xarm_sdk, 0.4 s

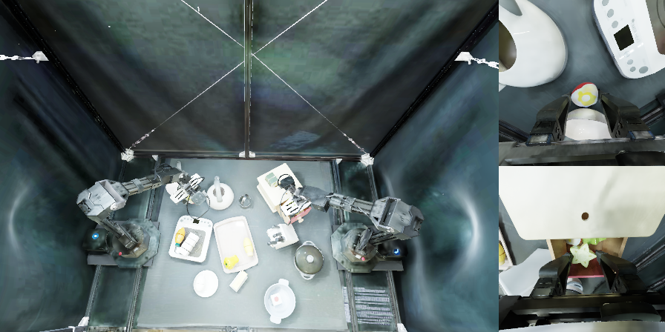R 139 -212 72, 3 2 -100, 52 -85 0, 44. L 204 247 28, -13 -11 -99, -75 66 2, 48. Camera -219 -10 1237, 44 0 -90, 2 -100 1
right.set_servo_cartesian([139.1, -212.2, 71.7, -179.7, -2.0, 31.5])
right.set_gripper_position(612)
left.set_servo_cartesian([204.0, 246.7, 27.9, 178.7, -9.7, -130.9])
left.set_gripper_position(664)

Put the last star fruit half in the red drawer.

right.set_servo_cartesian([138.9, -212.1, 71.6, -179.8, -2.0, 31.6])
right.set_gripper_position(0)
left.set_servo_cartesian([201.3, 234.8, 85.6, 182.0, -13.0, -123.7])
left.set_gripper_position(67)
